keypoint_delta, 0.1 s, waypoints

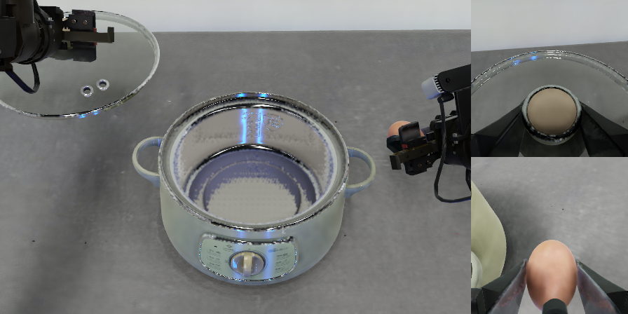R 229 497 499, -37 63 68, 90 7 42, 42. L -225 400 603, 6 53 84, 100 1 -8, 46. Camera 617, 0 73 69, 100 0 0

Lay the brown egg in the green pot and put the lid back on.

R483452503498514475481516478 L501500500453499504544500496
